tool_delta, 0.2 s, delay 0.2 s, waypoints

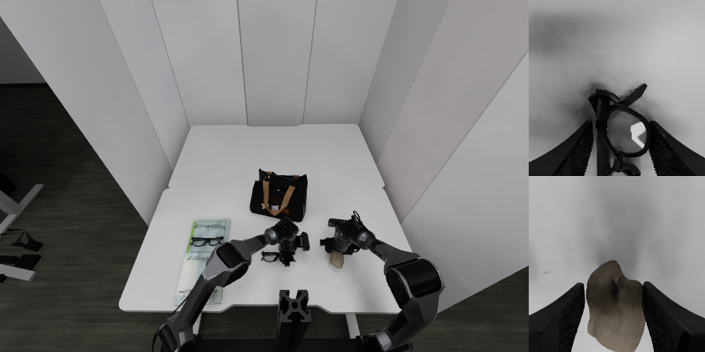R 267 894 436, 3 99 15, 99 0 -16, 52. L 69 959 444, 0 100 -1, 0 -1 -100, 48. Camera 973, -1 72 69, 100 2 0

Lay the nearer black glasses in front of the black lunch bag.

R499501500499500500491 L500500497499501500517
